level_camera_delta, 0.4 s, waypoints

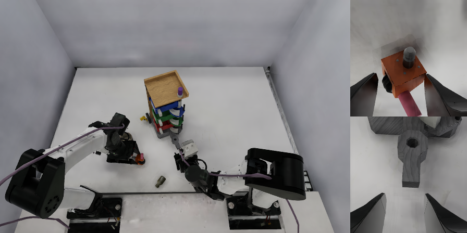R 29 798 315, -42 25 87, 90 -2 44, 36. L -160 814 295, 16 99 0, 14 -2 99, 45. Camera 852, 1 85 53, 100 -1 0

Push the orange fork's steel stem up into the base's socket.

R502493505503505504501 L501503494497503502501
